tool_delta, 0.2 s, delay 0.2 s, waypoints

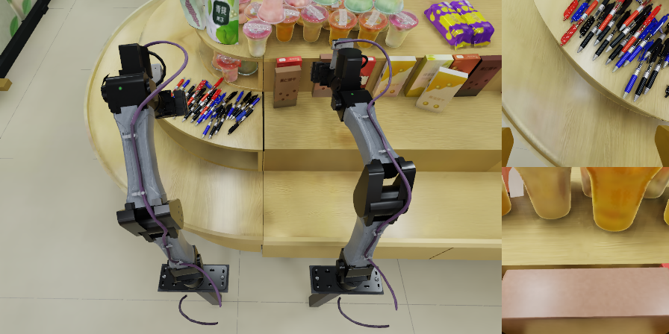R 235 630 729, 2 33 94, 100 0 -2, 78. L -251 592 530, -9 83 56, 99 0 15, 92. Camera 944, -2 86 51, 100 2 0

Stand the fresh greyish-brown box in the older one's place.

R503502521501501500475 L500501501500500500501
